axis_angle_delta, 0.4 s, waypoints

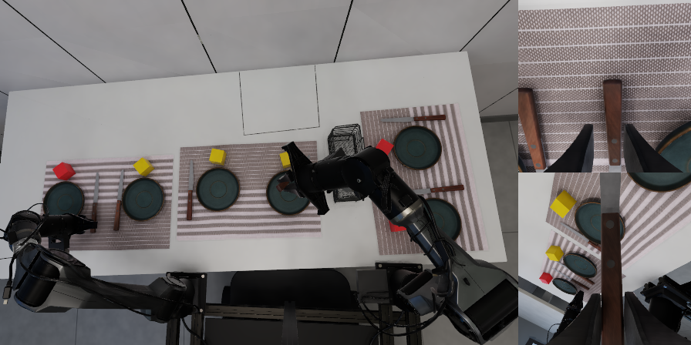R 258 -9 283, 6 60 -80, -84 -41 -36, 15. L 204 616 53, 7 -4 -100, 7 100 -4, 21. Camera 146 -9 979, 20 8 -98, -5 -99 -9

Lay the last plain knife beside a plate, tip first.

right position: -0.2 3.1 -4.1; rotation: -0.36 -0.23 0.90 13.9; gripper: 0.9
left position: 0.0 -0.6 5.7; rotation: 0.87 -0.48 0.00 4.2; gripper: 5.0
